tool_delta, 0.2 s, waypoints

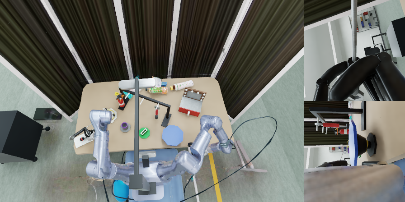R 258 1242 312, -82 16 55, 13 99 -8, 28, tips -10 94 128, -24 111 150, -27 73 96, -43 81 86, -57 79 69. L -523 1181 417, -91 -12 40, -23 95 -23, 20, tips 18 88 119, 43 104 141, 37 72 85, 53 78 76, 67 77 62. Camera 1331, -1 88 48, 100 1 0

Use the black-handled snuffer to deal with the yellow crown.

R500500500500500500504t500500499i500499500r500500500 L498500500499497499480t500500500i500499500
